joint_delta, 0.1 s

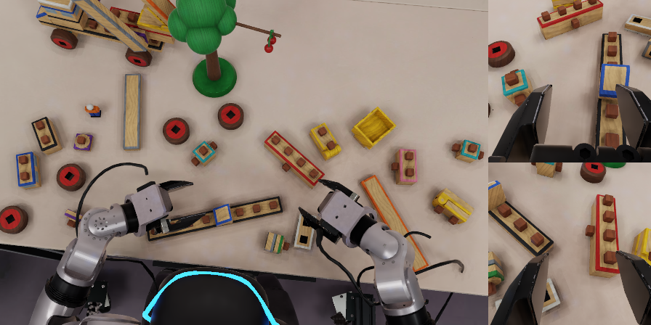R joints 0 -54 -9 -36 25 37 46, 253 -137 88, 54 66 -53, 83 -52 20, 53. L joints -2 44 3 -38 -23 35 -51, 231 72 83, 41 -80 -43, -90 -42 -8, 53. Camera 75 -31 917, 27 2 -96, 9 -100 0

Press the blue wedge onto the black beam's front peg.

R416459563541502490566501 L484510412520533483477499
